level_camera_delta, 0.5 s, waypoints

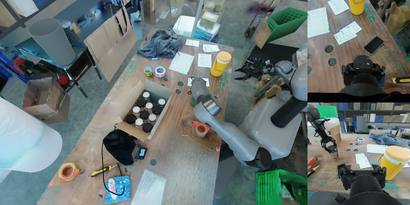R 692 956 836, -79 56 25, 29 -3 96, 89. L 374 1065 680, 25 93 28, 75 0 -66, 83. Camera 1186, 0 86 51, 100 0 0

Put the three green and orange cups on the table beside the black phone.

L500506500500500500486
